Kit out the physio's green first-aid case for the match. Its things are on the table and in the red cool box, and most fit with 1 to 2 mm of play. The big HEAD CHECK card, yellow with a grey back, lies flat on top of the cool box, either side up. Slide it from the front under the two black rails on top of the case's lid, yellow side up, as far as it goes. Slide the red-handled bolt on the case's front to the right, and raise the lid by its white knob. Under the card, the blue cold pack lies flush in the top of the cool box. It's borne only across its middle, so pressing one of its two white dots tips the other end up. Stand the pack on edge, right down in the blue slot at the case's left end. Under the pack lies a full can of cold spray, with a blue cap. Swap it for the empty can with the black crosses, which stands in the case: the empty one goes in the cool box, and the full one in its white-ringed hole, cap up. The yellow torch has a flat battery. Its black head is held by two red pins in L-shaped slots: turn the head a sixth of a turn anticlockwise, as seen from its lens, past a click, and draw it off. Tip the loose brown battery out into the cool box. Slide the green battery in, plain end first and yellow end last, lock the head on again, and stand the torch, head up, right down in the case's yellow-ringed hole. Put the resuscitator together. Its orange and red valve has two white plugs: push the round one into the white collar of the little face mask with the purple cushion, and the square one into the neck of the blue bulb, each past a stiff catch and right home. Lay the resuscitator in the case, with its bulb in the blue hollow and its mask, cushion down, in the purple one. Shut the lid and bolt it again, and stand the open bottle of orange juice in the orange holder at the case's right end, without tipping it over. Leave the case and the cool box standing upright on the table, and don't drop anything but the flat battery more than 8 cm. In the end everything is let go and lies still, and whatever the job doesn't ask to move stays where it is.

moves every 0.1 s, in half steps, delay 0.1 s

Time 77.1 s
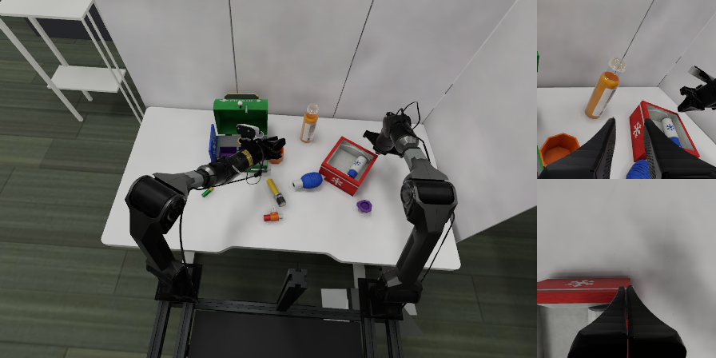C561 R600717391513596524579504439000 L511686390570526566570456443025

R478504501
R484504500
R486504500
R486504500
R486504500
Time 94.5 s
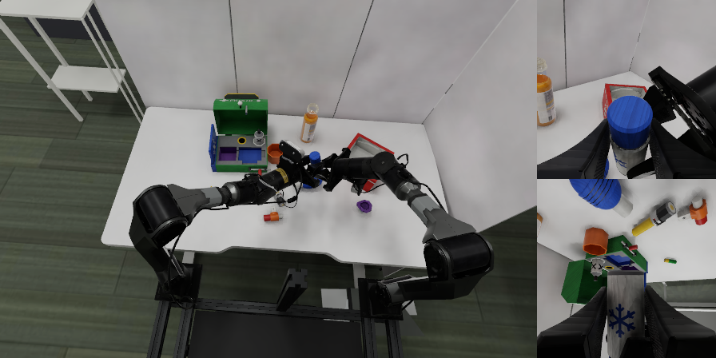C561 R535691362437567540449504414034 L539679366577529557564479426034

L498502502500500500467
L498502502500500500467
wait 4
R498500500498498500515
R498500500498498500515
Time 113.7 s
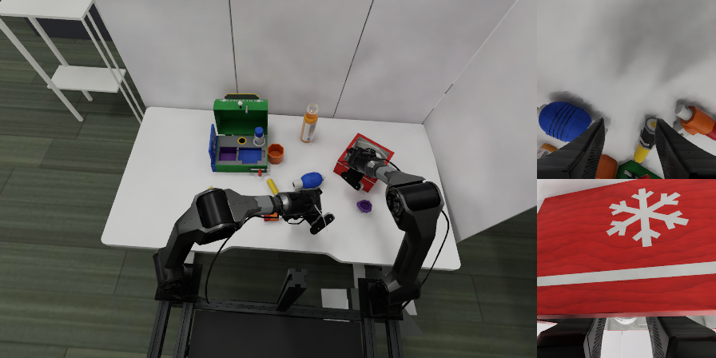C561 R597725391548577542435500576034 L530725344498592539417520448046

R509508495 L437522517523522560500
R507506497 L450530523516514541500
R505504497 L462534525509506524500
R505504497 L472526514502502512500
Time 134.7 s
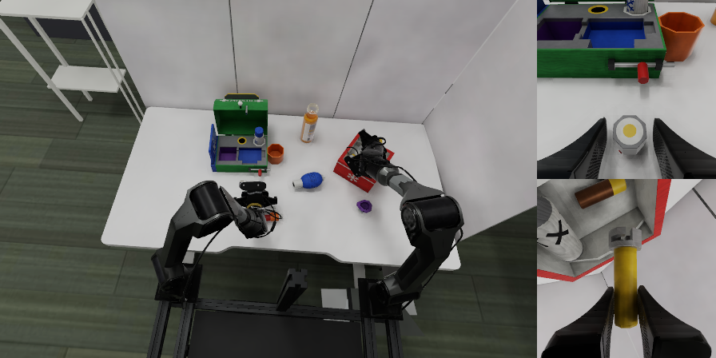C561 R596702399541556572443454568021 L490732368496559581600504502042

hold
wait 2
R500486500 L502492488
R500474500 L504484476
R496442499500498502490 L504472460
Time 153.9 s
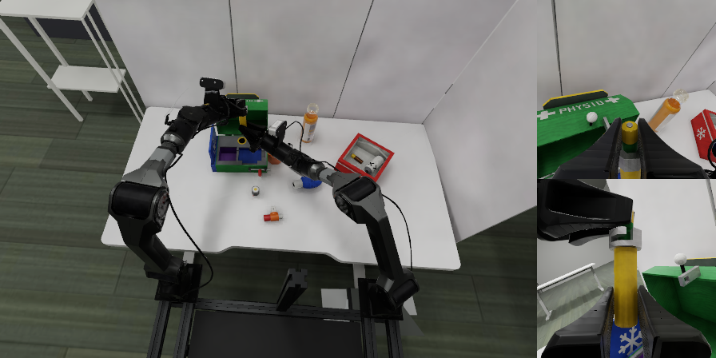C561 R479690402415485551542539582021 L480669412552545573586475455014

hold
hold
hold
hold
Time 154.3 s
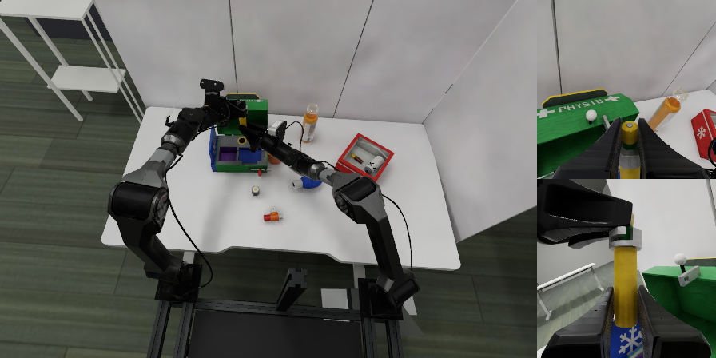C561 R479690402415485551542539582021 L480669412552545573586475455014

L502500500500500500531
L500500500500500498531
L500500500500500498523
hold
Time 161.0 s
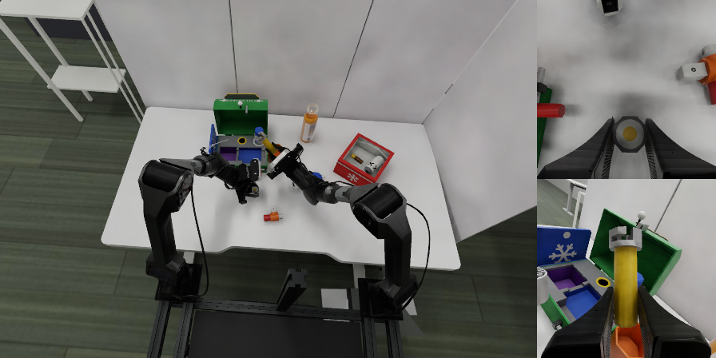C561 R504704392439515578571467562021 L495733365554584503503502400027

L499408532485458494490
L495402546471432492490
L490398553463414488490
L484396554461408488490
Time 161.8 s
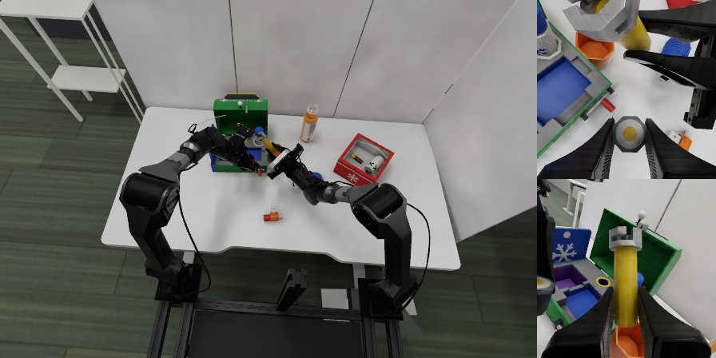C561 R504704392439515578571467562021 L492706379553583517568471433027

R485498490500496500490 L468392538467408477490
R471498477502492500490 L465392533467408475490
R463498474502492500490 L466398527472414473490
R464498472502492500490 L466404523476420474490
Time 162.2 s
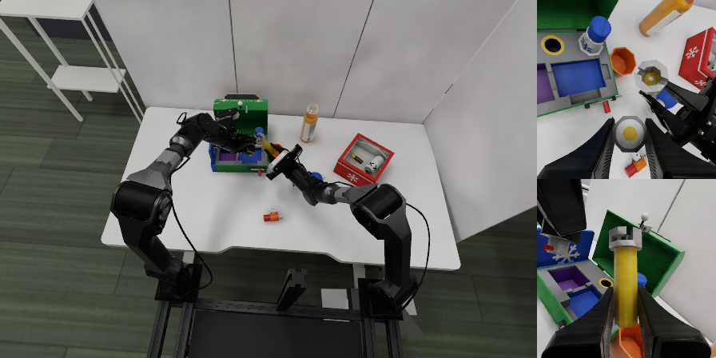C561 R502704390438515577570467563021 L486691384551582527586453481027

R476500482 L484440514485444480490
R489500492 L501472504494464487490
L504488503499482494490
L501490504505490497490
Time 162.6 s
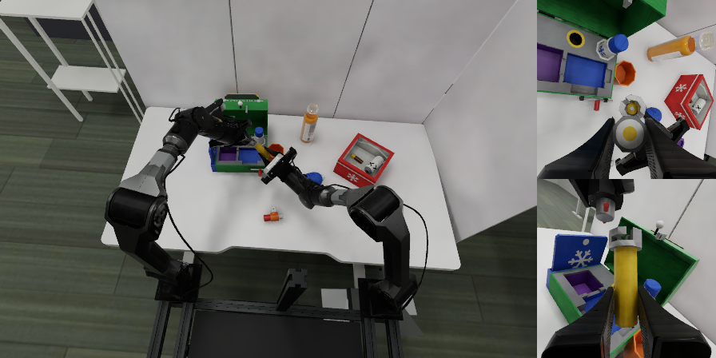C561 R498703387435514575568467565021 L483684386549581533583445513027

L499488506506494499490
L497488506506496499490
L497486506506496499490
L497486506506496499490
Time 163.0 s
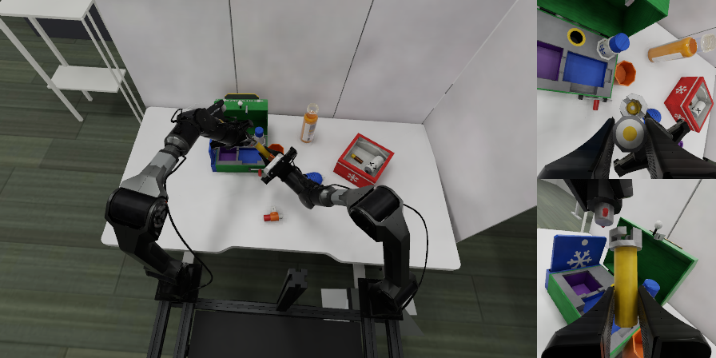C561 R498703387435514575568467565021 L483685386548581534582445514027

L497488504
L498494502
hold
hold
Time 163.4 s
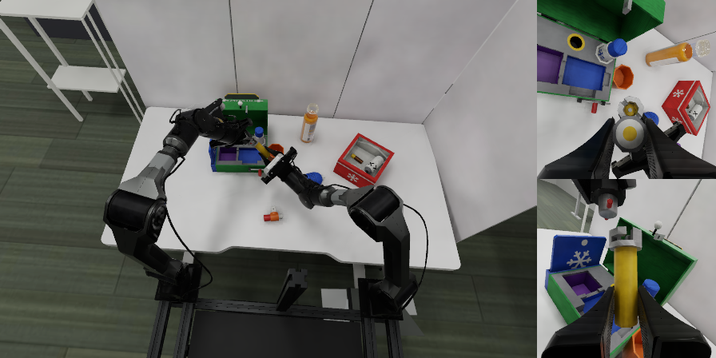C561 R498703387435514575568467565021 L483683386548580537582444515027

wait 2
L499502510
L497502520
L496504528
L497506532
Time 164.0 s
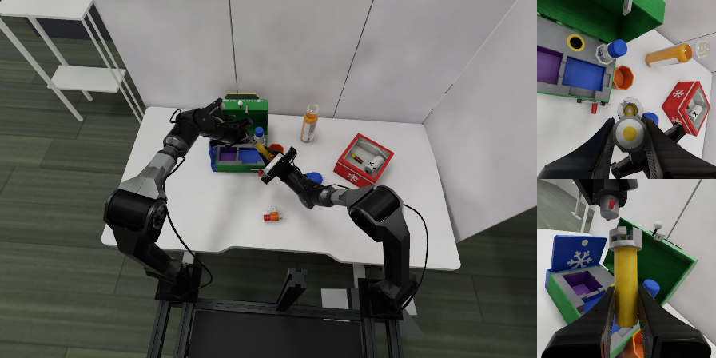C561 R498703387435514575568467565021 L483683387548580537582444514027

L498506530
L498506528
L499504520
L498502512
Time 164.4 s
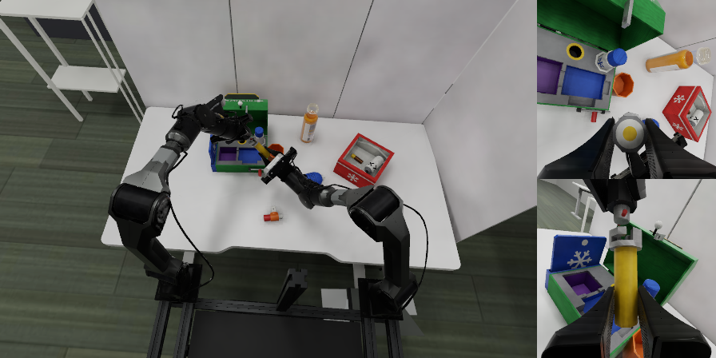C561 R498703387435514575568467565021 L482684391547580537582445514027

L499502506
L499502504
hold
L501502504
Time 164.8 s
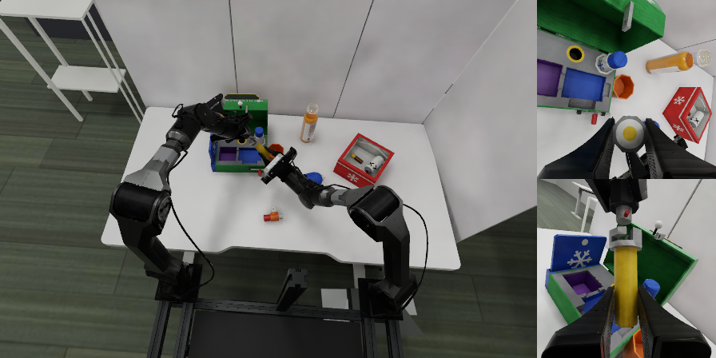C561 R498703387435514575568467565021 L482684392547580538582445514027

hold
hold
hold
hold
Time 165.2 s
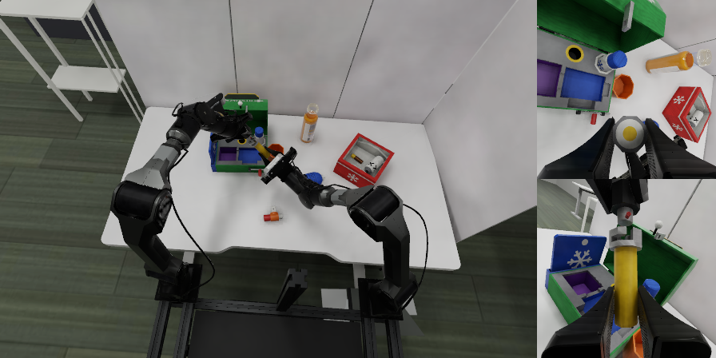C561 R498703387435514575568467565021 L482684392548580537582444514027

hold
L502500498500502500490
L507504497
L509504495
L509506495
L507506495
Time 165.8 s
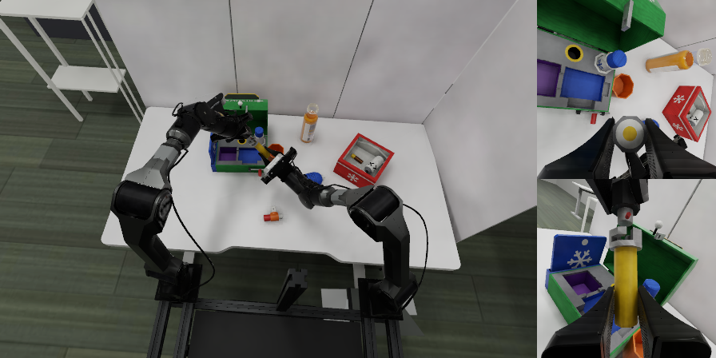C561 R498703387435514575568467565021 L483684392548580536582444514026

L509508495500502498490
L509510495
L509510497
L507512497
L509512497
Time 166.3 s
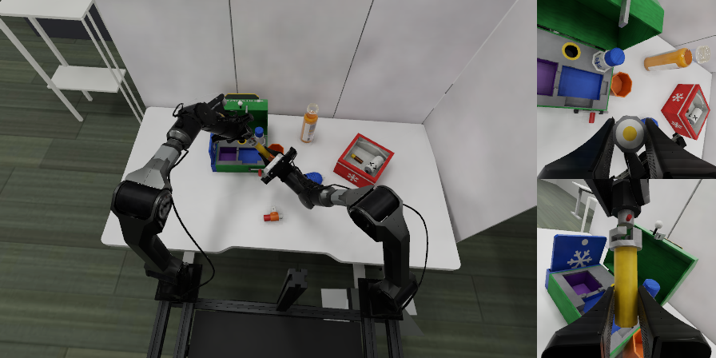C561 R498703387435514575568467565021 L484685392549579536582444513026

L509514495
L509514495
L507512497
L506510499
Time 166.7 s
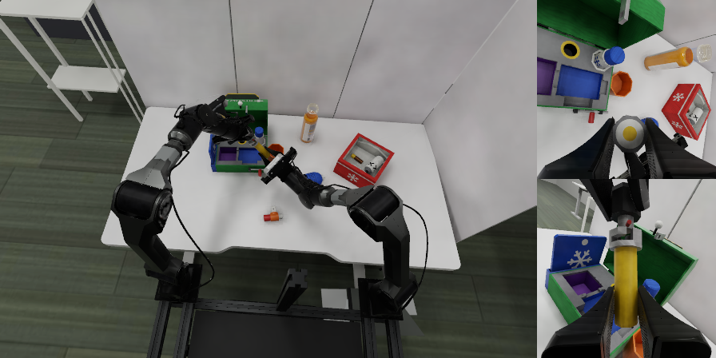C561 R498703387435514575568467565021 L484686392549579536582444513026

L506508499
L505508497
L505506497
L505506497
L505504497
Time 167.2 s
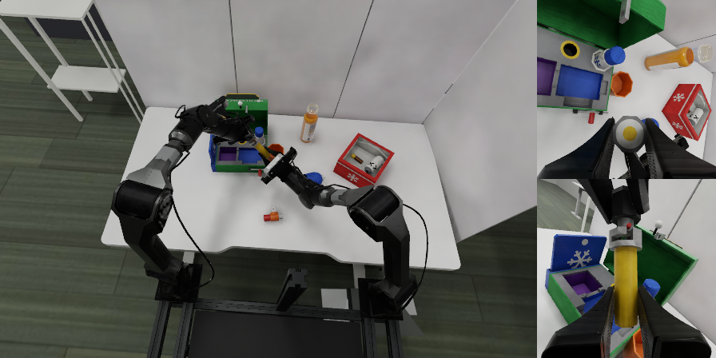C561 R498703387435514575568467565021 L484686392549579536582444513026

L502504498
hold
hold
hold
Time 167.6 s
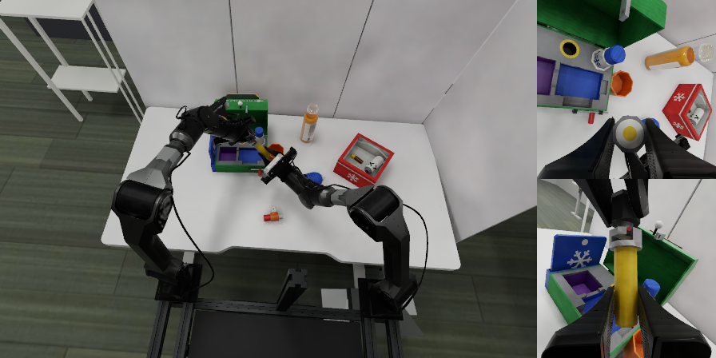C561 R498703387435514575568467565021 L485687391549579536582444513026

hold
R500500500 L504504499
R502500500 L507508497
L509508497
L509508497
L506506499
L504504499
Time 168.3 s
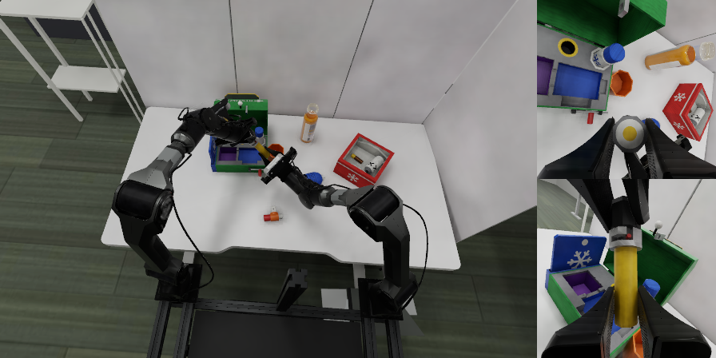C561 R498703387435514575568467565021 L486688391549579536582444513026

L502502498
L500502500
R500500500498498500490 L500502500502502500490
R502500502496496499490 L498502502506506499490
R500500500492490501490 L498502502512516498490
R500498500490486502490 L498500500519522495490
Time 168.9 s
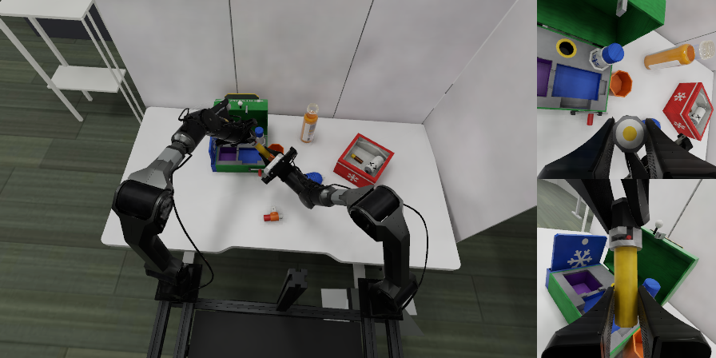C561 R498704387435515574568467566021 L486689391550579537582443510026

R498496500487484504490 L498496500523526493490
R498492502487484504490 L498492502523526493490
R498488502489484504490 L498488502525528494490
R500486502489484504490 L498486500525528494490
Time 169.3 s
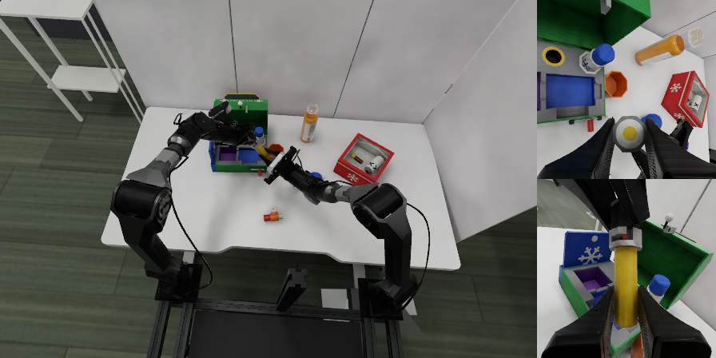C561 R498705387429519567562473574021 L487690392558573537580440493026

R500486500489484504490 L498488498525530494490
R498488500487482504490 L498490498523530493490
R498490498488482502490 L500490498523530493490
R498494498488484502490 L500494500523528493490
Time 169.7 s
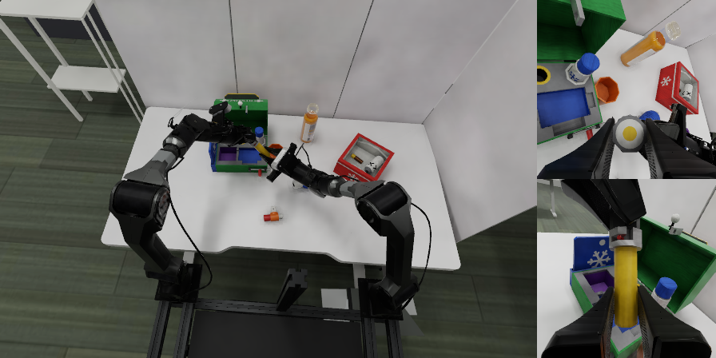C561 R498705387422520559556481580021 L487688392566566537575440472026

R498494498488484502490 L498496500523528493490
R498494498488484502490 L498496500523528493490
R498496500490486502490 L498496498519526493490
R498498500492488501490 L499498496515522494490
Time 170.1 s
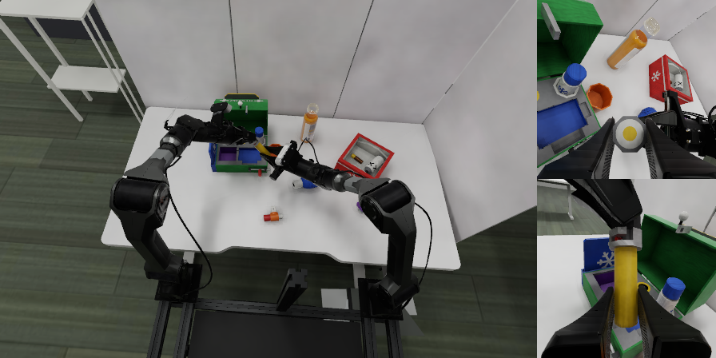C561 R498704387417523551549487586021 L489687392573559534567443453026

R498498500496492501490 L499500496505512497490
R498496500 L501498494498502500490
R496496499 L499498496
R496496499
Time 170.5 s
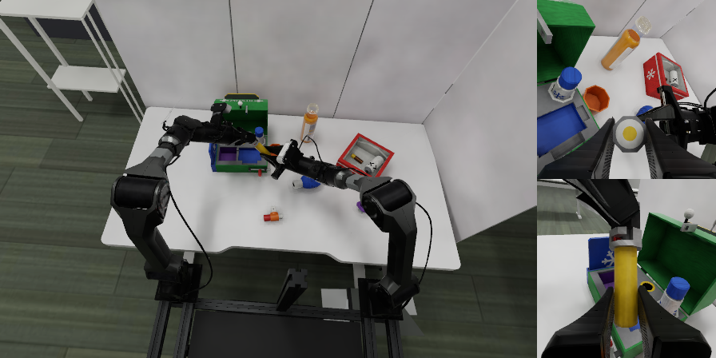C561 R497704387415524547546490588021 L489687392576556532564443449026

R496496499
R498496500 L498496498
R498496500 L498496498
R498496500 L498496498
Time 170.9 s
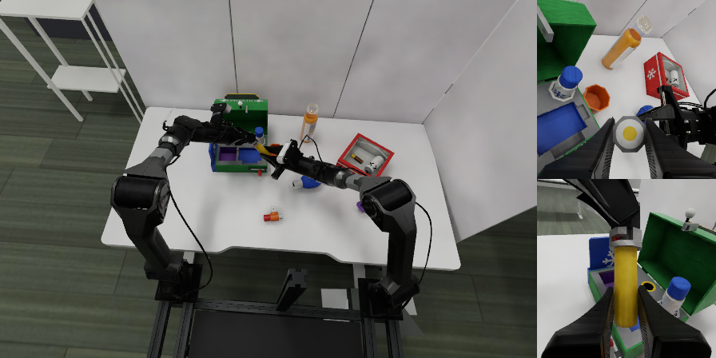C561 R497705387415524547546490588021 L488687392576557532564443449026

R498494500 L500496498
R500496500 L500496498
R500496502
R500496502
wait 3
R500498500500500500520
R500498500500500500520
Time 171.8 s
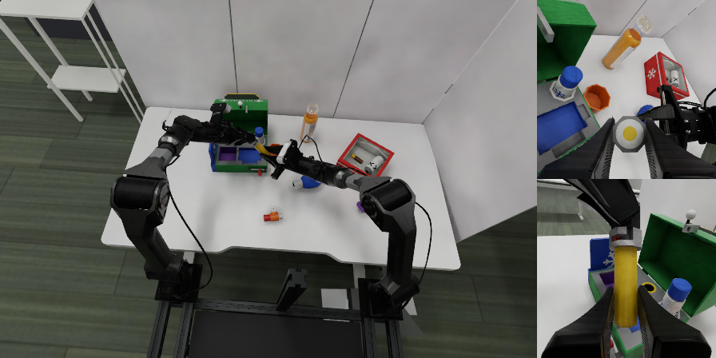C561 R497704387415524546545490589022 L488687392576557532565443449026

R500498500500500500516
R504508499
R504510499
R504510499
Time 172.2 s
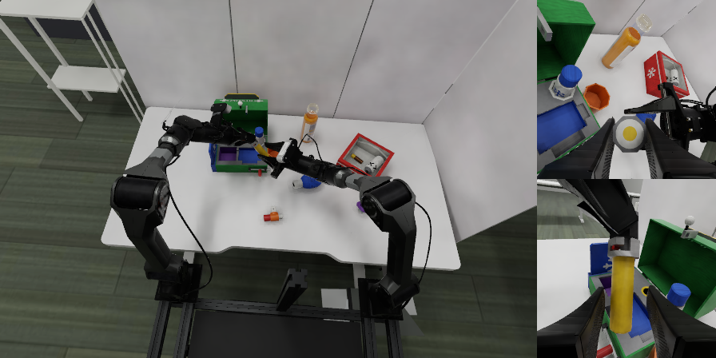C561 R496703387414522546545490589040 L488687391576557532564443449026

R502510498
R513506492
R526504488
R544498478
R556490476
R564484508507516493500 L493512509501498508490
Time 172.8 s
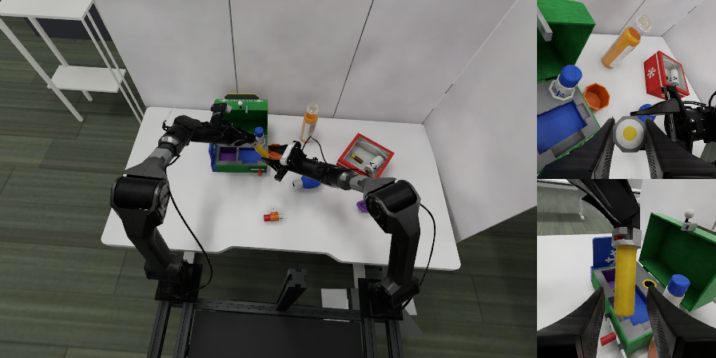C561 R501704384415524546545491589040 L488687391576557532564443449026

R566480542512532486500 L487524516503498519490
R574488576514544476500 L475538533507494535490
R583498595513554470500 L462550551511490548490
R587510596503556466500 L453546568520486554490
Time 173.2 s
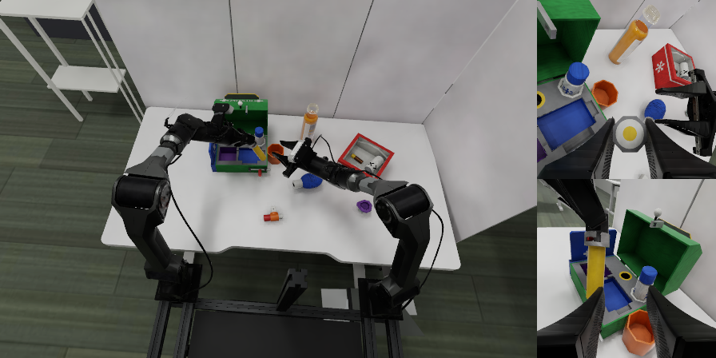C561 R511701390425528560557482580040 L487691393569565532570452447026

R587514592497554463500 L450536577526486555490
R576528576483548463500 L453516586535486552490
R563544562471540463500 L458498593539486548490
R523566538456522469500 L466494590540488540490
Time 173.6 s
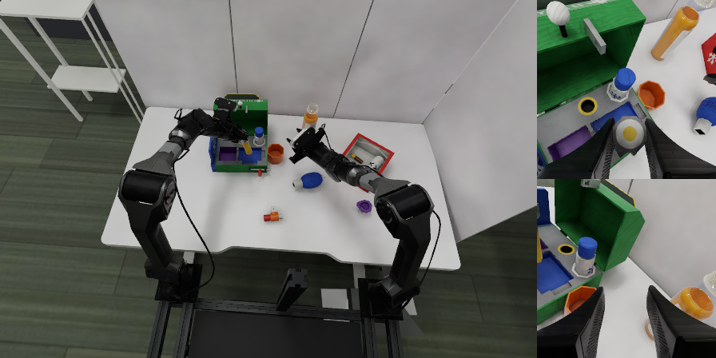C561 R526703404452542577573469561040 L480696403546577544582482446026

R491582517449510474500 L475494583539492534490
R480572501458500486500 L485496558529494521490
R446564486458482496500 L490510537519496511490
R412560479455470505500 L495520521510496503490
